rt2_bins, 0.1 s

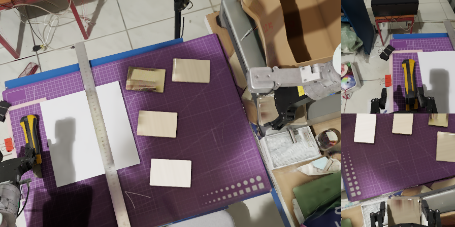R 376 -277 149, 8 41 -91, 99 -17 1, 69. L 424 308 89, 77 3 -64, 4 -100 -1, 58. Camera 164 -1 961, 29 -7 -95, -24 -97 0

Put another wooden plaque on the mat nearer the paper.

0 128 129 128 128 128 128 0 128 128 128 128 128 128 39
